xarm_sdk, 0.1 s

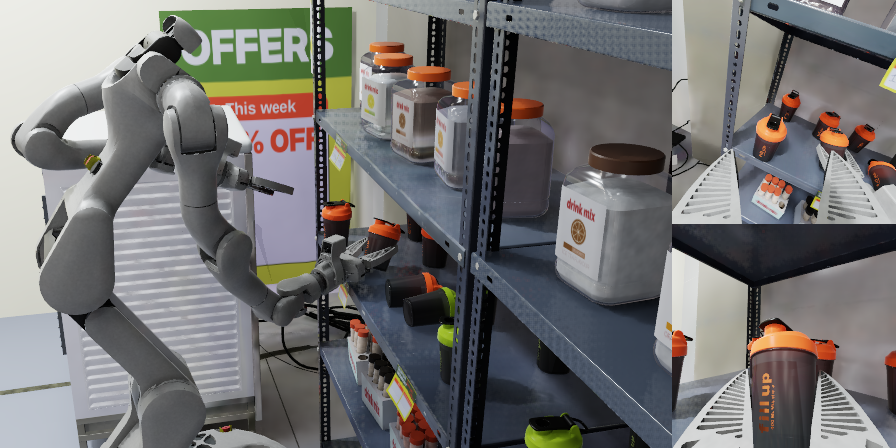R 556 86 78, 91 40 13, 40 -92 2, 86. L 329 264 207, 92 1 -40, 13 -95 29, 118. Camera -292 -1707 862, 35 87 -34, 93 -37 0
right.set_servo_cartesian([556.3, 86.0, 77.6, 6.7, -82.5, -163.0])
right.set_gripper_position(608)
left.set_servo_cartesian([328.5, 264.4, 206.9, 144.3, -60.6, 40.1])
left.set_gripper_position(839)

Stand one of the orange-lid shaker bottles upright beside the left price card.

right.set_servo_cartesian([541.6, 86.0, 69.2, -2.1, -81.1, -153.8])
right.set_gripper_position(574)
